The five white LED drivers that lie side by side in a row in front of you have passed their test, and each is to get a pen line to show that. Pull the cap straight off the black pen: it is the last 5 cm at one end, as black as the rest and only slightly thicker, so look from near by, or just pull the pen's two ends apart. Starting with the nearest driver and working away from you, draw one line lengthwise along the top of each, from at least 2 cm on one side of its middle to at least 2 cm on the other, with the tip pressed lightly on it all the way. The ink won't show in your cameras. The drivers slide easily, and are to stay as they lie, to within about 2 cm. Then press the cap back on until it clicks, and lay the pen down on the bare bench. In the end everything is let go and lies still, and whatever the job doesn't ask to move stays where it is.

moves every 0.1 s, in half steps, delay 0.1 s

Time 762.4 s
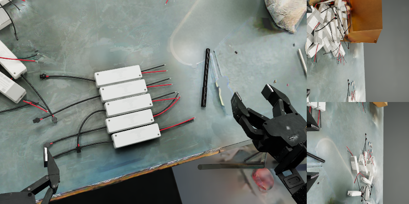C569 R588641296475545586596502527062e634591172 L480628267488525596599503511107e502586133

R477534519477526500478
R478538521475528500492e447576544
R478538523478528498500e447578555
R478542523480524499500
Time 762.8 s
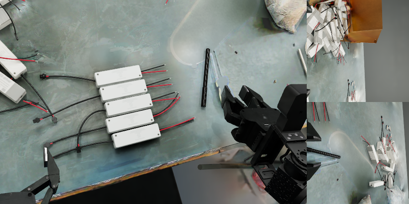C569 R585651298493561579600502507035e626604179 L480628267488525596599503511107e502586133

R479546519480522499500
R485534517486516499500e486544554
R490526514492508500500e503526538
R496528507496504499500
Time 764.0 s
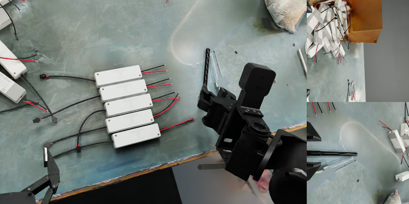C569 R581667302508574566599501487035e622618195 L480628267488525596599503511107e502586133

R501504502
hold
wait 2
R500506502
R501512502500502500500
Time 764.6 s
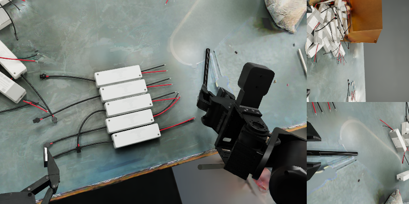C569 R582668302508574566599500487035e626618197 L480628267488525596599503511107e502586133

R502512500
R502512500e538502528
R502512500e547502535
R503512503
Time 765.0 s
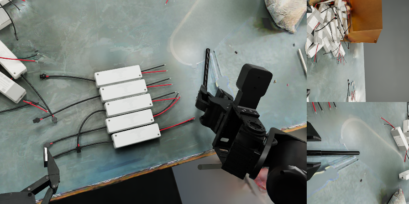C569 R582670302509574566599501486035e629618199 L480628267488525596599503511107e502586133

R500512502
R502514500500502500500e521500522
R502512500e527500525
R500512500
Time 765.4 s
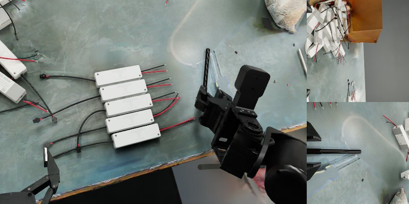C569 R583672303509574566599501485035e633618203 L480628267488525596599503511107e502586133

R498512500
R498510500
R500508500e516500518
R500508502e519500521
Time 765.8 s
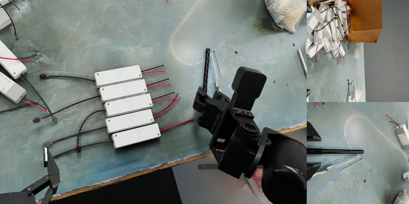C569 R582675303509574566599501485035e635618205 L480628267488525596599503511107e502586133

R500508500
R498508500
R500508500
R500508500
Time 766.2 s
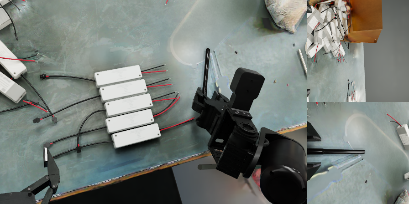C569 R582676303509574566599500485035e637618207 L480628267488525596599503511107e502586133

R500508500e509500513
R500510500e511500515
R500510500
R499510498
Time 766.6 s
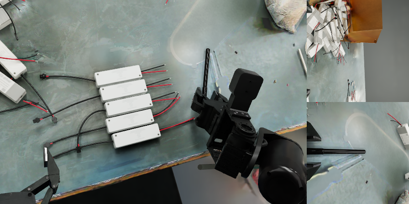C569 R583677303509574567599501485035e639618208 L480628267488525596599503511107e502586133

R500500500
R500500500500500500500
R500498500
hold
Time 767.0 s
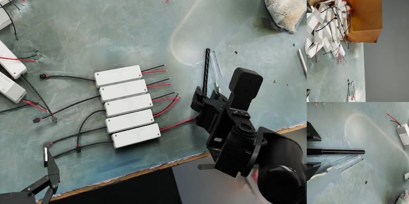C569 R582677304509574567599501485035e639618209 L480628267488525596599503511107e502586133

hold
hold
R500500498500500500465 L500500500500500500460
R500500498500500500465 L500500500500500500460
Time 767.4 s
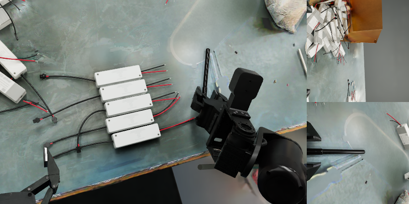C569 R582677304509574567599501485029e639618209 L480628267488525596599503511104e502586133

R500502498500500500477 L500500500500500500460
R500502500500500500490 L500500500500500500464
R500502500500500500490 L500500500500500500476
R500502500500500500490 L500500500500500500487
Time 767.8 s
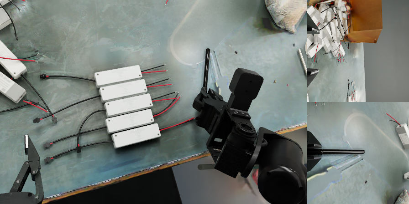C569 R582677303509574567599501485012e639618209 L480628267488525596599503511052e502586133

hold
hold
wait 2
R494474499502496500490 L521502516494512490500
R488446497506494501490 L540504529486522482500
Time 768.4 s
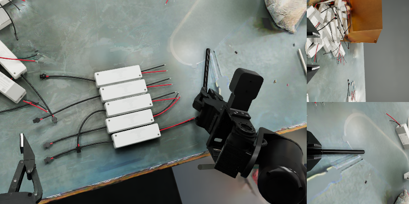C569 R582676303509574567599501486012e639618209 L481629267490527596600501510045e501587133

R470438497517484506490 L548496539486526480500e410530521
R454448493523476508490 L548494539488528481500e401538531
R450462485525472506490 L548496539486530482500
R447466489525472508490 L545494540486526480500
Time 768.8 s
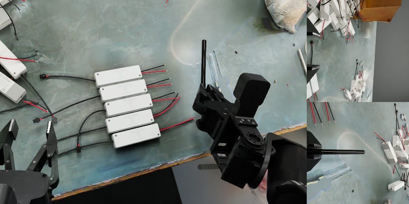C569 R576666303497565576600506499012e644615208 L491631273513538592598484492045e487593138

R450472487525472508490 L543492542488526481500
R450470487525474506490 L543494542488526481500e441566578
R450472485525474506490 L541494543488526481500e441562588
R448470487525472508490 L539498543488526483500
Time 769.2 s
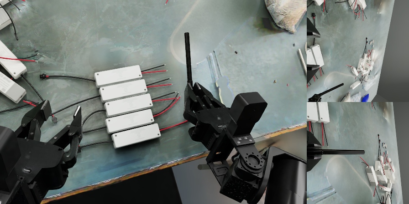C569 R565659301478549585598510520012e649612210 L502631280537543582591466476045e477606152

R451472490527472507490 L538498545488526483500
R451470492527472507490 L541500543488526481500
R449470491525474506490 L541500543486526480500
R451468492527474509490e495508513 L545500540485526478500
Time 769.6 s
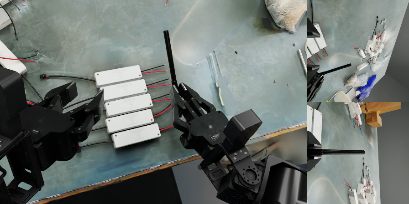C569 R554654298459531586591509541012e651612213 L511631287559544568579450464045e469617172

R449468491527472509490 L546500545486524480500
R452472492525474506490 L551502544487526478500
R454470495525476508490 L555508543490520483500e484506589
R464476497521480507490 L552512540492514490500e490502565
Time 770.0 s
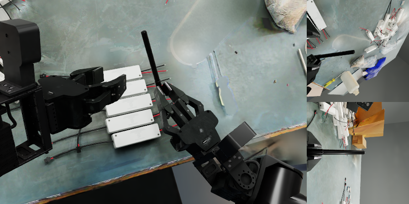C569 R544648296441512580581505559012e650614216 L521632295576540552563435457045e466622192

R471480499516486504490 L546516528494512492500
R482484499510492502490 L530508520497506495500
R490490499506496501490 L525508515
R496494501 L523508514e499500512
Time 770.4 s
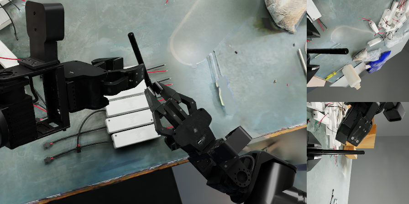C569 R539645295434504575575501566012e649615219 L529634300581538545557431456045e466622201

R498494501 L522508512e497498512
R500494502 L517510506
R500494502 L513508507
R500496502 L515506508
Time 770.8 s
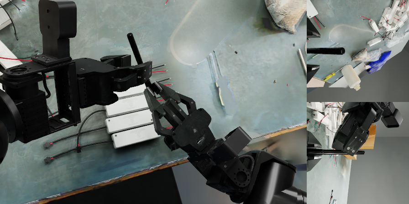C569 R539645295433504575575500567012e649615220 L533636302581538545557431456045e466623203

L512506509
L515506508
L511504507
L507502504
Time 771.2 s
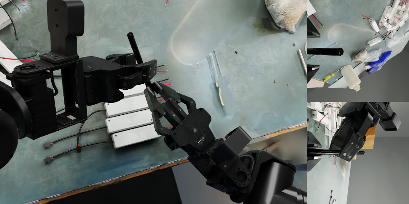C569 R539645295433503574575500567012e649615220 L535637303581538545557431456045e468623204

hold
hold
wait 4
L500500500500500500460
L498502501500500500460
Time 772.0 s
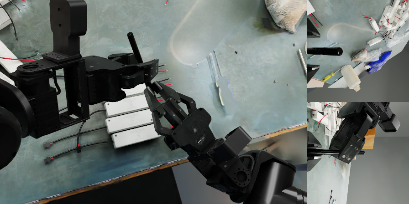C569 R539645295433503574575500567012e649615220 L536637304581538545557431456039e468623205

L498502501500500500467
L500500500500500500487
L500500500500500500489
L498500500500500500489
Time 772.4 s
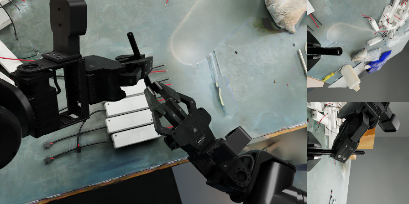C569 R539645295433503575575500567012e649615220 L536637304581538545557431456012e468623205

L498500500500500500489
hold
R506510491 L492490508
R513520483 L486478515
R518530480 L478472523
R520542478 L471468534
R531534477 L480474524505498505490
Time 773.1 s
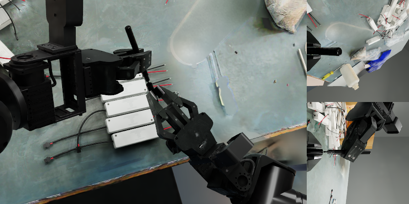C569 R541647293433502575575501567012e650615219 L534634306581538545557430456012e467623208

R542524480 L491480512508498510490e479488511
R560510490 L510496492513500516490e481492487
R571492504 L523516475514500520490
R574482508 L536524462512502519490
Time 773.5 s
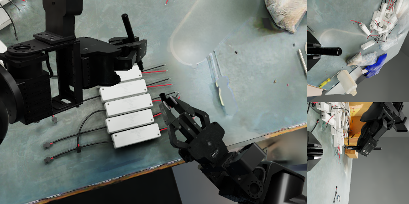C569 R550649290433502574574501567012e654611218 L532632308576542549564439453012e465621209

R547490504 L525516473508502510490
R545492503 L523514473508502510490
R559484505 L524522471510500517490
R574482508e544448505 L536524464512502517490
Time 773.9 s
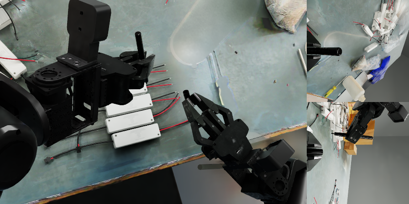C569 R561645291433502574574501567012e662604220 L537636304571547553570450449012e465622203

R547490504e527466499 L525514473508502510490
R547492504 L524516471508502510490
R558484506 L523522473512500517490
R572482508 L536526462512502519490
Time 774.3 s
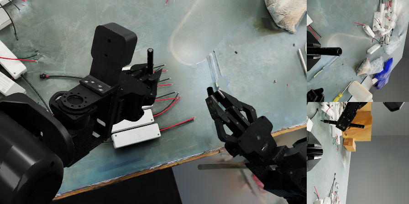C569 R572641293433502574574501567012e669596222 L541640299565550557576463446012e465622199

R545490503 L528514472506502510490
R516502500 L534520465509502513490
R504504499 L536530462518498525490
R502504500 L551538445514502524490
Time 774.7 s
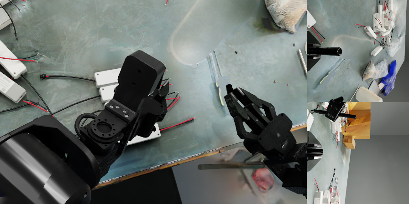C569 R579639293433502574574500567012e673590225 L545644295557553563581479445012e465622194

R502504500 L546536450512504519490
R504504501 L535532461511502515490
R502504500 L525520475504502507490
L515522483501502504490
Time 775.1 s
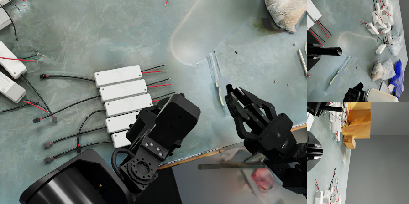C569 R579639293433503574574500567012e673589225 L552651287550554568582495443012e466622191

L506524493
L506524491500500502490
L504522493499500504490
L504518493
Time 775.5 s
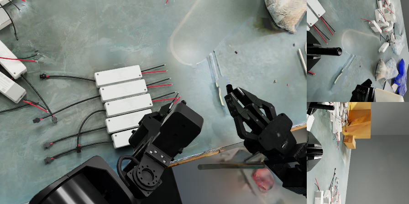C569 R579639293433503574574500567012e673589225 L554655286549554568582498443012e466622190

L505516495501500502490
L505514495
L506516493
L503512495
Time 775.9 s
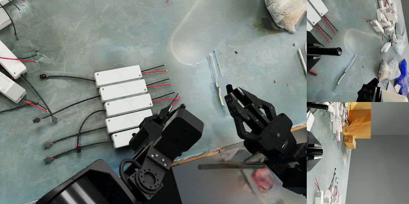C569 R579639293433503574574500567012e673589225 L554658285548554569582500443012e467622190

L501506496
hold
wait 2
L497502495
L491504494
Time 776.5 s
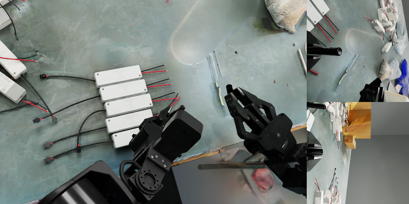C569 R579640293433503574574500567012e673589225 L554659285548555569582500443012e467622189

L491504494
L491504496
L489504495
L490504498
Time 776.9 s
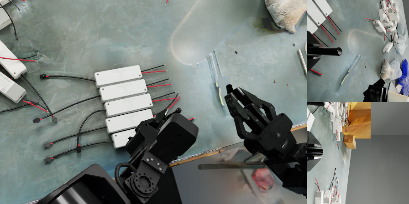C569 R579640293433503574574500567012e673589225 L553660284548555569582500443012e465621188

L494504499
L496506499
L497510497
L498510500
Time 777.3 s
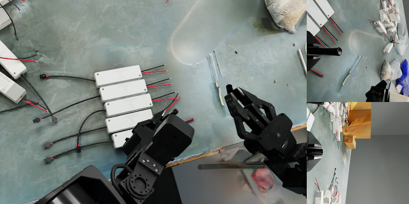C569 R579640293433503574574500567012e673589225 L551661284548554569582499443012e464620188

L500508500
L500508498
L500508498
L500500500
